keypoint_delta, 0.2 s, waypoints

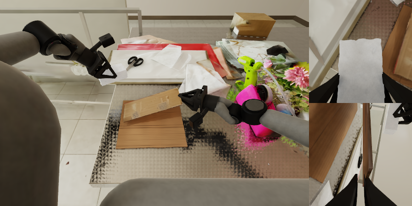R 104 407 425, -84 21 51, -24 -97 -1, 8. L -167 349 502, 57 76 30, 47 0 -88, 49. Base. Camera 482, 0 72 69, 100 0 0

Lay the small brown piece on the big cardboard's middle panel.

R500511499502513499496487500 L500500500497500505502500496 B500500500
